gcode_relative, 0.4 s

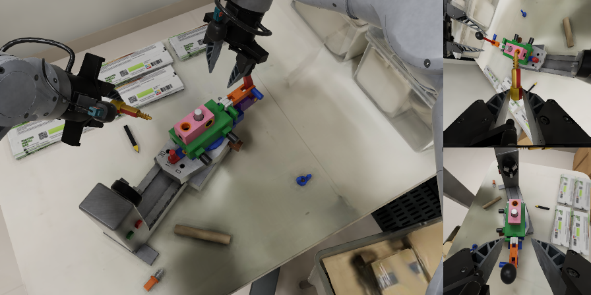R 521 -188 227, -12 41 -90, 97 26 -1, 49. L 529 19 257, 24 -49 -83, -55 64 -54, 21. Camera 117 23 809, 41 -21 -89, -47 -89 0

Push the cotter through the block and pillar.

T1 G91 G1 X0.5 Y0.2 Z-0.1 A0.0 B0.0 C0.0 S49.8
T2 G91 G1 X31.0 Y-32.9 Z-5.2 A-2.1 B-2.4 C-5.2 S0.0
